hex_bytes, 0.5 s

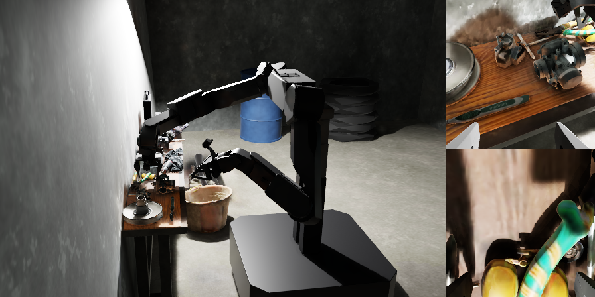R -316 778 1795, -7 100 7, -100 -7 -7, 71. L -98 668 1570, -88 43 22, 25 1 97, 54. Base. Camera 796, 0 34 94, 100 0 0

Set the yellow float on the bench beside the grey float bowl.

80C8037FC7FF813803861800800800800800800768800800800
